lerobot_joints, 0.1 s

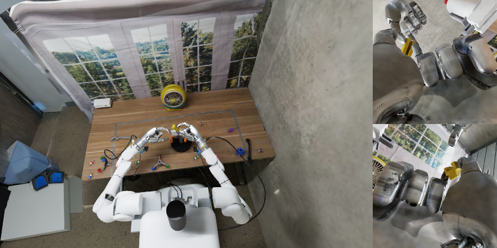R joints -72 -26 -12 -124 9 8 4, 475 -14 341, 16 98 6, -98 17 -5, 23, tips -36 -149 237, -35 -181 238, -11 -149 138, 8 -150 135, 27 -154 126. L joints 57 43 16 -100 -26 -32 -26, 448 52 312, -26 -96 -9, 96 -27 7, 34, tips -54 145 233, -53 187 233, -27 152 133, -6 155 129, 17 164 122. Camera -182 -35 1406, 55 -3 -84, -7 -100 -1
{"right_j1.pos": -71.7, "right_j2.pos": -25.8, "right_j3.pos": -12.2, "right_j4.pos": -123.7, "right_j5.pos": 9.4, "right_j6.pos": 8.3, "right_j7.pos": 4.3, "right_grip.pos": 24, "right_thumb_x.pos": -35.9, "right_thumb_y.pos": -149.0, "right_thumb_z.pos": 237.0, "right_index_x.pos": -34.6, "right_index_y.pos": -181.2, "right_index_z.pos": 237.6, "right_middle_x.pos": -11.1, "right_middle_y.pos": -148.7, "right_middle_z.pos": 138.0, "right_ring_x.pos": 8.4, "right_ring_y.pos": -149.7, "right_ring_z.pos": 135.3, "right_little_x.pos": 27.5, "right_little_y.pos": -154.4, "right_little_z.pos": 126.1, "left_j1.pos": 57.4, "left_j2.pos": 43.1, "left_j3.pos": 15.9, "left_j4.pos": -99.9, "left_j5.pos": -26.3, "left_j6.pos": -32.3, "left_j7.pos": -26.3, "left_grip.pos": 36, "left_thumb_x.pos": -54.2, "left_thumb_y.pos": 145.5, "left_thumb_z.pos": 233.3, "left_index_x.pos": -53.0, "left_index_y.pos": 187.4, "left_index_z.pos": 233.2, "left_middle_x.pos": -26.5, "left_middle_y.pos": 151.8, "left_middle_z.pos": 133.2, "left_ring_x.pos": -5.7, "left_ring_y.pos": 155.1, "left_ring_z.pos": 129.0, "left_little_x.pos": 16.7, "left_little_y.pos": 163.7, "left_little_z.pos": 121.9}

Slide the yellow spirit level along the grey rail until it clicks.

{"right_j1.pos": -71.2, "right_j2.pos": -31.2, "right_j3.pos": -6.0, "right_j4.pos": -129.1, "right_j5.pos": 11.8, "right_j6.pos": 0.4, "right_j7.pos": 7.9, "right_grip.pos": 0, "right_thumb_x.pos": -35.9, "right_thumb_y.pos": -149.0, "right_thumb_z.pos": 237.0, "right_index_x.pos": -34.6, "right_index_y.pos": -181.1, "right_index_z.pos": 237.6, "right_middle_x.pos": -11.1, "right_middle_y.pos": -148.7, "right_middle_z.pos": 138.0, "right_ring_x.pos": 8.4, "right_ring_y.pos": -149.7, "right_ring_z.pos": 135.3, "right_little_x.pos": 27.5, "right_little_y.pos": -154.4, "right_little_z.pos": 126.1, "left_j1.pos": 60.1, "left_j2.pos": 41.2, "left_j3.pos": 17.5, "left_j4.pos": -100.3, "left_j5.pos": -22.6, "left_j6.pos": -34.2, "left_j7.pos": -23.9, "left_grip.pos": 39, "left_thumb_x.pos": -53.8, "left_thumb_y.pos": 146.3, "left_thumb_z.pos": 233.2, "left_index_x.pos": -52.8, "left_index_y.pos": 186.8, "left_index_z.pos": 233.1, "left_middle_x.pos": -26.5, "left_middle_y.pos": 151.8, "left_middle_z.pos": 133.2, "left_ring_x.pos": -5.7, "left_ring_y.pos": 155.2, "left_ring_z.pos": 129.0, "left_little_x.pos": 16.7, "left_little_y.pos": 163.7, "left_little_z.pos": 121.9}
